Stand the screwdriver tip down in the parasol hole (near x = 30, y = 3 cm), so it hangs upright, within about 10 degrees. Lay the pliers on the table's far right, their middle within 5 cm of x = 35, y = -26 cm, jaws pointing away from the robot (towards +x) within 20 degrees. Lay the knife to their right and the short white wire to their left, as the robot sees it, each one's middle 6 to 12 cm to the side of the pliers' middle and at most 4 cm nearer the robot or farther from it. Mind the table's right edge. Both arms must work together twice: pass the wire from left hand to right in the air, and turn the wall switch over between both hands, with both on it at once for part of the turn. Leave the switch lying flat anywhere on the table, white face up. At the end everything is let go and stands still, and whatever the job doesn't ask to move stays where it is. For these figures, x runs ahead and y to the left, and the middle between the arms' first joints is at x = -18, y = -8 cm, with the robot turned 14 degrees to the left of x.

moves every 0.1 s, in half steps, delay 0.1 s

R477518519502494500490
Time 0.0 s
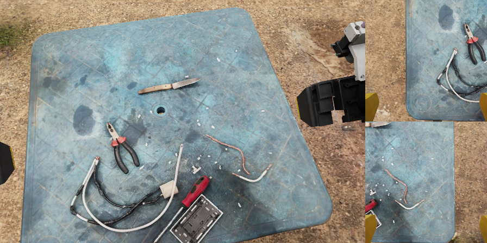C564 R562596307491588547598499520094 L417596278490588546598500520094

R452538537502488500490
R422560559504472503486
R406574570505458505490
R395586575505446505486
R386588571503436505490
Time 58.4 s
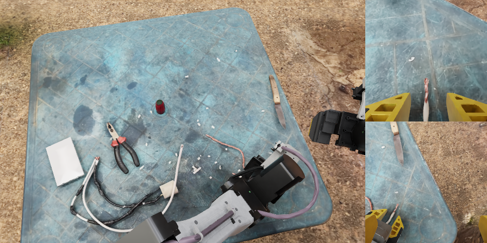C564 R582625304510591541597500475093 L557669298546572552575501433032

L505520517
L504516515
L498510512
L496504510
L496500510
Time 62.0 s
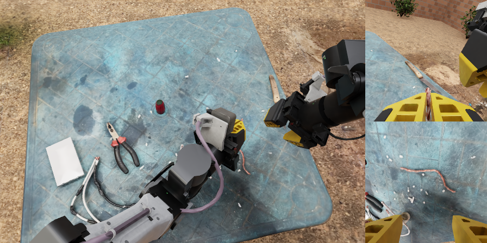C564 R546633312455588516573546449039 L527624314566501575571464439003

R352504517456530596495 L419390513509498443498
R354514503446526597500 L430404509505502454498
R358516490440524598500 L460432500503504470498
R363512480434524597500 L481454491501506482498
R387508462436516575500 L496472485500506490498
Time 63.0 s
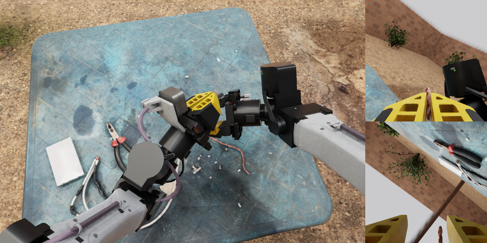C564 R506632319407535514511560421035 L514606317561477576559449437003

R501520480485498504500
R501520480489496504500
R501516484491496503500
R501510492
R501504496
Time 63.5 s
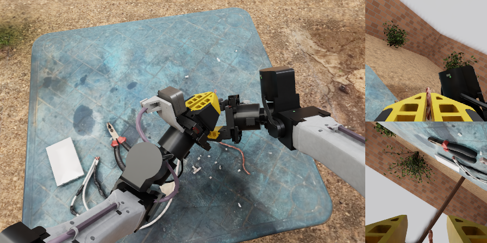C564 R506634317407534511511556418035 L514607317562478576558449437003

R502504498
hold
hold
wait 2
R492480485498490512500
R482458471496480526500
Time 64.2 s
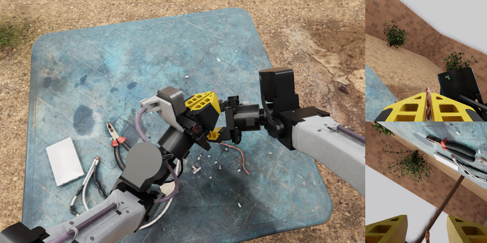C564 R505634316406533509511555417035 L514606317562478576558449437003

R479450464495476530500
R481450465493478529500
R489472478492488515500
R496492489491496503500
R499498496
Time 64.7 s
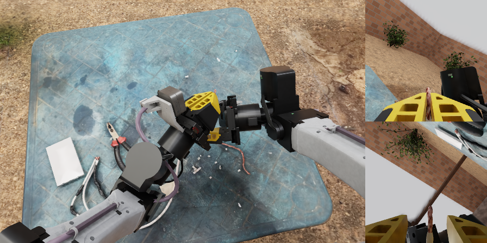C564 R503628312402521500512555417035 L514606317562478576558449437003

R496494501
R495492503504500501465
R495492503504500501465
R496492501504500501490
R498492502
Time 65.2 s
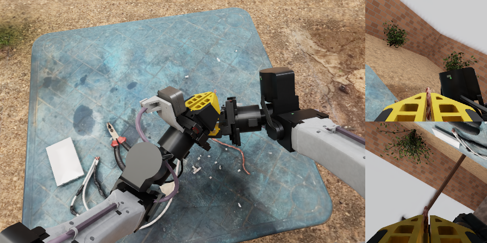C564 R503629312402521500512554417004 L514606317562478576558448437003

R498494502
R498494502
R498494502
R498494502
R498494500
R498494500
R498496500
R500496500
R500496500
R500496500
R500496500
R500496500
R500496500
R500496500
R500496500
R500496500
R500496500
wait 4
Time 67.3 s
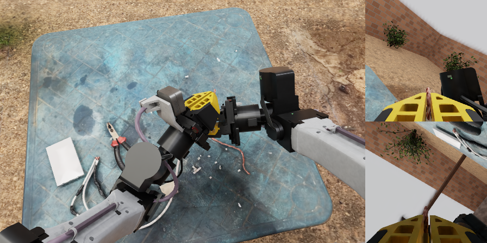C564 R503628312402521500512555417004 L514606317561477576558449437009

L502502500500500500531
L502502500500500500531
L500502500500500500518
R502502502 L500502502
R502504502
R502504502
R502504502 L481508479
R502502502 L461516455
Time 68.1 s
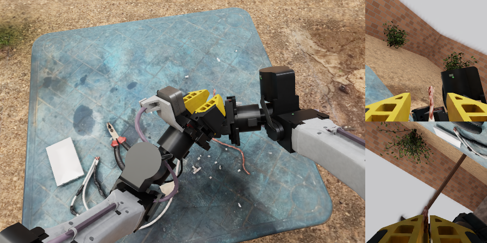C564 R503627312402521500512556418004 L512608315562478576559449437032

R510504524512496490496 L423524435482492511500
R519504546527490482496 L394510429468486521500
R528502581559482473496 L371486431463480529500
R542508608584478467496 L364474440463478531500
R549516623600472459496 L365484446460478534500
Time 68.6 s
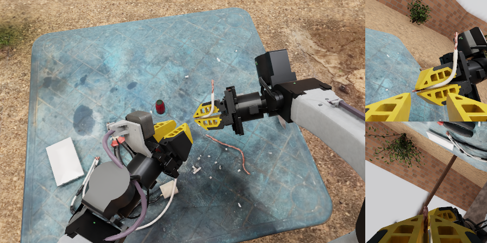C564 R506625321406535493528560425004 L487618301550522583578446467032

R555522626606468454496 L370488453460480536500
R557528626605466450496 L375470460464482537500
R561530625600466447496 L374460464466484537500
R563536623592468444496 L376466466465484539500
R567538624586470441496 L375474468463486541500
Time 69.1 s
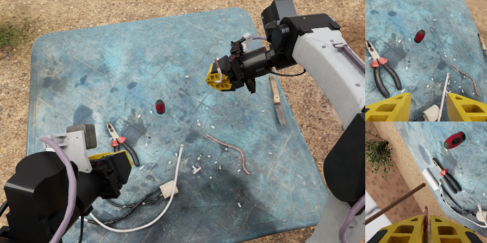C564 R514624343418557504555580475004 L460622289526565572592462501032

R566560618582472440496 L391480475472490534500
R567578612580472440496 L403484485481494529500
R558612584576474439496 L442484493493500519500
R549632560573476437496 L471480504502504512500
R540654518563478435496 L491480507505504507500
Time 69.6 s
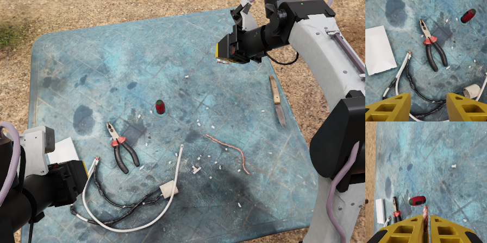C564 R522637365436570531577557530004 L444623284511580559597478512032

R533646497563480435496 L493480507505502505500
R520618487564478441496 L493480505
R519604485559480445496 L495480505
R523592483539488456496 L495484505
R523586483522494465496 L498492502
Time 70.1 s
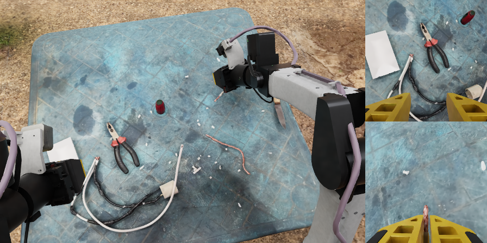C564 R524661366452568555581512557004 L443621285511579561597479510032

R518568489510500477496
R514570486501502484496
R513568482492504489496
R512562478489504490496
R511550481491504493496
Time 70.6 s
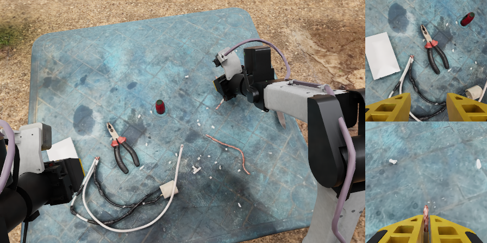C564 R525665367455567559581501559004 L443620285510579561597479510032

R509546481491504493496
R509544481491504493496
R509544483491504493496
R506538485493504495496
R506524491496504497496
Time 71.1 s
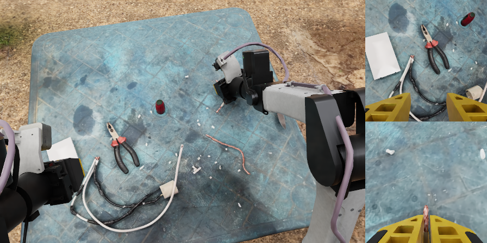C564 R526670365458570557581501559004 L443620285510579561597480510033

R503510496
hold
hold
hold
R500500500500500500528
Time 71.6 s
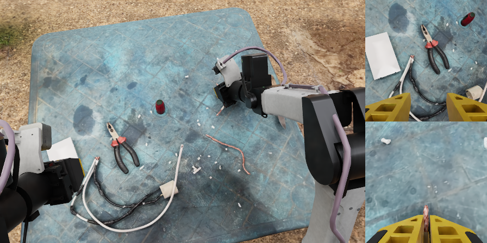C564 R526671365459570558582500558004 L443620285510579561597480510033

R500500500498500500528
R500500500498500500517
hold
hold
hold
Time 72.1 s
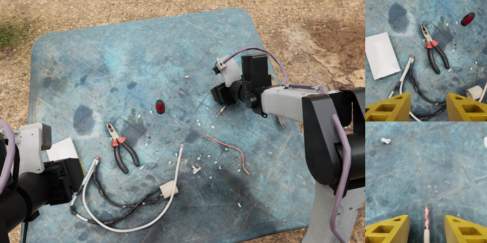C564 R526671364459571557582500558031 L443620285510579561597480510033

R499460508508500503500
R496422515517500505500
R498410502515500504500
R500400486512500504500
R453422452500502498500
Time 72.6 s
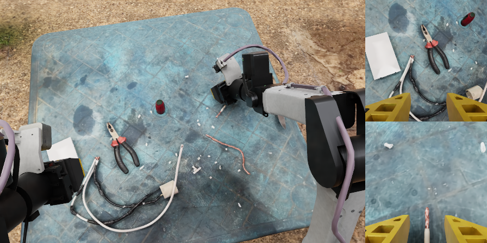C564 R526665364459570559582500558031 L443620285510579561597480510033

R407454423487504494500
R370472415483504493500
R368470424485510492500
R378456442491516493505
R376436464497520495505
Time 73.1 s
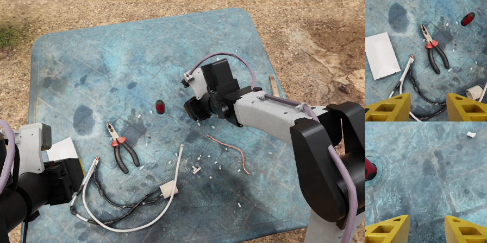C564 R501666343464583543579503561033 L443620285510579561597480510033

R369428473500522498505
R369442469498522498500
R368460463495522495505
R369466459493520495500
R366462463494520497500
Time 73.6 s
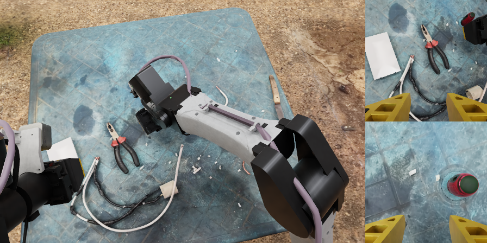C564 R472659330473589537582501558041 L443620285510579561597480510033

R364460464494520499500
R384480480498518502500
R406502493501516504500
R450504508503514505500
R481494517503512505500
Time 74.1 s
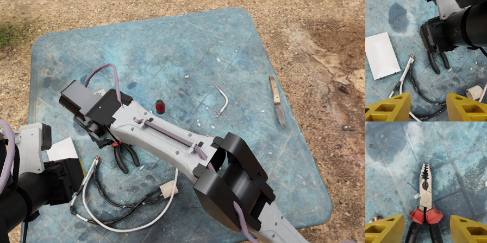C564 R449660321479593532585501553041 L443620285510579561597480510033

R495478519505510505500
R495472519507506505500
R497476518507506505500
R499482516506504503500
R500484514506504503500
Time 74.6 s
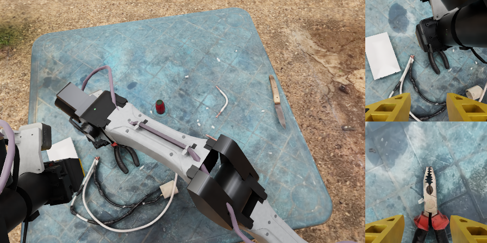C564 R449660322480592533586501551041 L443620285510579561597480510033

R498486512
R501492506
R499494504
R500496502
hold
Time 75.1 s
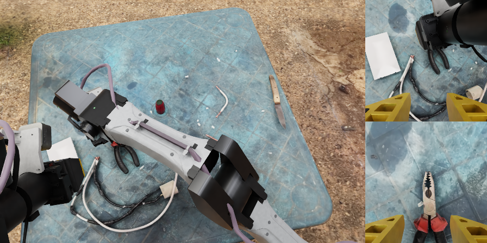C564 R448658323479591535587500550041 L443620285510579561597480510033

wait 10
R498522502500496500500
R497548506500492500500
R504570503497492495500
R517588497492490489500
R516584499492492489500
R519586497490494488500
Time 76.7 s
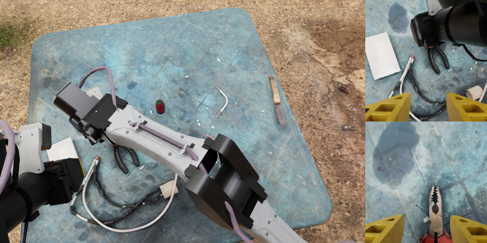C564 R444661326473588539585503552041 L443620285510579561597480510033

R522578491488494488500
R522566489488496488500
R520556489490496488500
R520552489489496490500
R520552489489496490500
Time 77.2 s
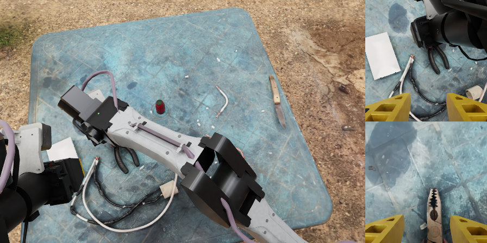C564 R445664326474589538585502552041 L443620285510579561597480510033

R520550489489496490500
R518544491491496491500
R511530494495498493500
R505514495
hold
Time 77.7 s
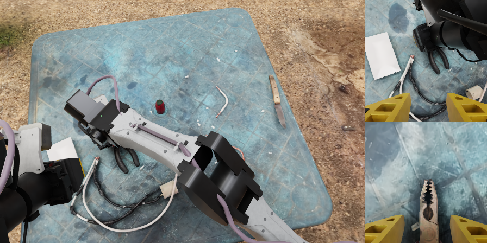C564 R447671325477591534584501554041 L443620285510579561597480510033

hold
hold
R500498498500500500460
R500498498500500500460
R500498498500500500483
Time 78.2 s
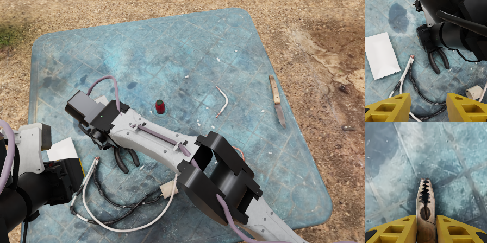C564 R447671325478591534584500554016 L443620285510579561597480510033

R500496500500500500484
R500496498500500502484
R494460501503500507490
R491424505508500513490
R493408505506500511490
R495392505507500509490
R507386517507506509490
R513382530510512514490
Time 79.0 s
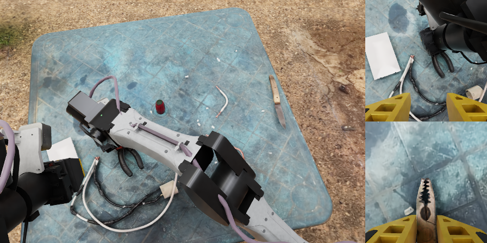C564 R452670322484594529584497554016 L443620285510579561597480510033

R541366547512518516490
R566348559514522516490
R601354569514526516490
R620376572514528514490
R635412570512528512490
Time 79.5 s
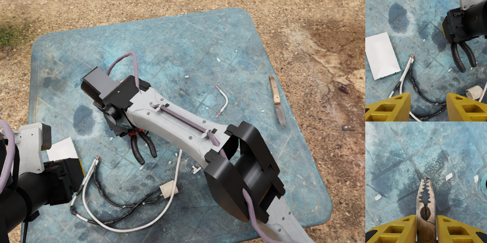C564 R468656331487594532590498543016 L443620285510579561597480510033

R635434568513526510490
R636446562511524510490
R634444562511522510490
R634440564513520510490
R633438566515520508490
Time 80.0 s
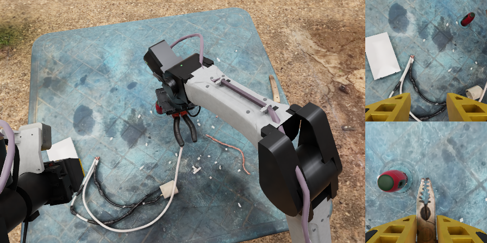C564 R500656343493594533597499523016 L443620285510579561597480510033

R633442566515518506490
R633446566515518506490
R630462563515518506490
R628474563514518504490
R613490554514516504490
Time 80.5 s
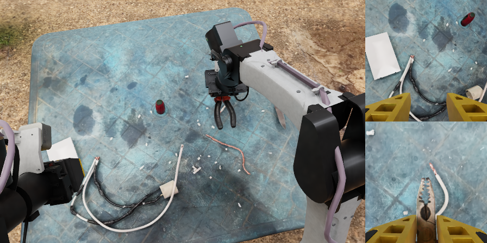C564 R531657354499594535600499506016 L443620285510579561597480510033

R599504552514514504490
R577526540510510504490
R561542534506510501490
R537554522502506500490
R522554516
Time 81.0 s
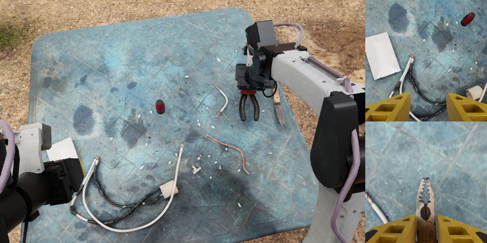C564 R548664362502592539600500495016 L443620285510579561597480510033

R508538513
R504522515
R502506512506500501490
R502494512506500501490
R502490512
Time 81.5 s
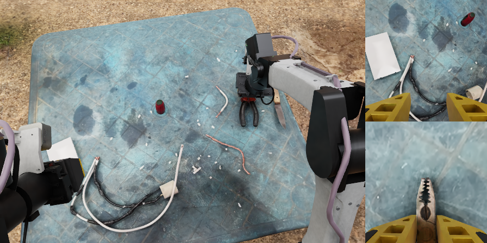C564 R549671362502592538600500496016 L443620285510579561597480510033

R502490512
R502492512
R502490512
R502492511
R503494507
R501494506
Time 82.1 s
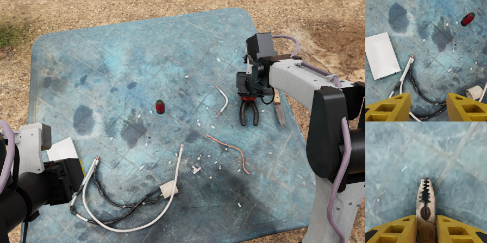C564 R549671363502592540600500495016 L443620285510579561597480510033

R499494504
R499494504
R499494504
R499494504
R499494504
R499494504
R499494504
R499494504
R499494504
R499496504
R499496504
R499496504
R499496504
R499496504
R499496504
R499496504
R499496504502500500526
R499496504502500500526
R500496502500500500519
R501502496
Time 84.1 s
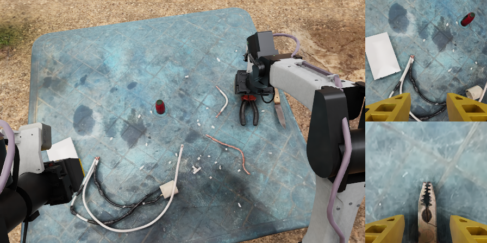C564 R549670364502591541600500496041 L443620285510579561597480510033

R501504494
R501506494
R500466488500500500500
R501426482
R499374484506500501500
R497330495514500502500
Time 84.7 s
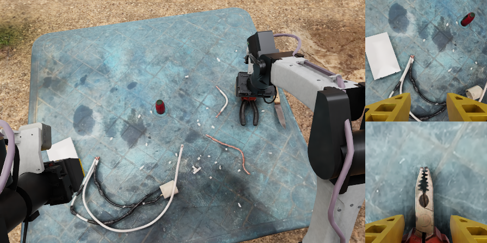C564 R550666359503594535600499496041 L443620285510579561597480510033

R493340503516500502500
R494374501510500502500
R494434499
R494472499
R494488499
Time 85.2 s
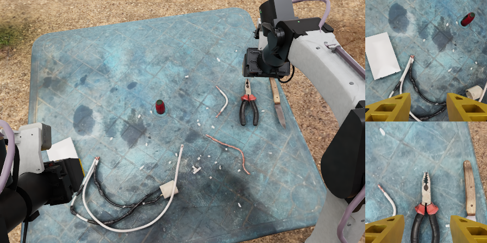C564 R550644360502592540600500496041 L443620285510579561597480510033

R494490499
R494490499
R494490499
R494490499
R498492500
R500492500
R498492500
R498492500
R498494500
R498494500
hold
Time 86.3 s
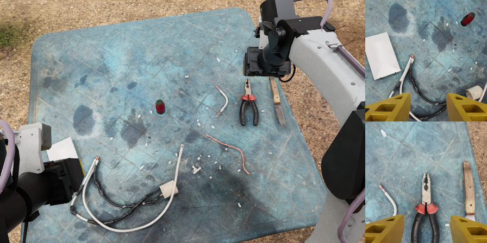C564 R550642360502592540600500495041 L443620285510579561597480510033

hold
hold
hold
hold
hold
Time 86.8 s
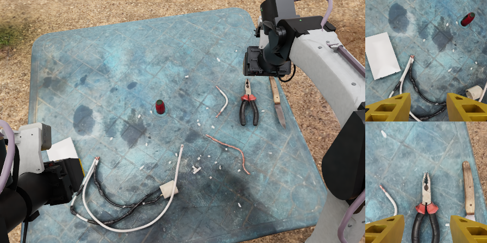C564 R550642360502592540600500495041 L443620285510579561597480510033

hold
hold
hold
hold
hold
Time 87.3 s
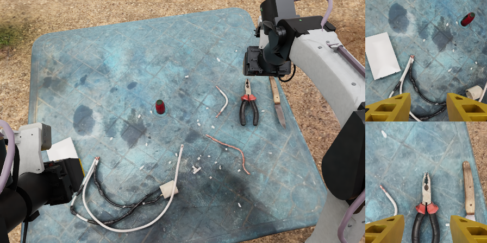C564 R550642360502592540600500495041 L443620285510579561597480510033

hold
hold
hold
hold
hold
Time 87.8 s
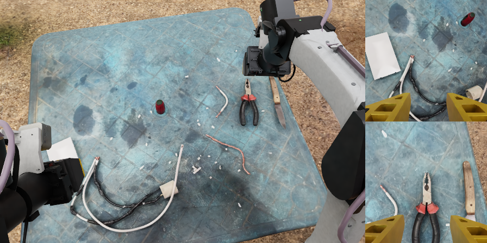C564 R550642360502592540600500495041 L443620285510579561597480510033

done
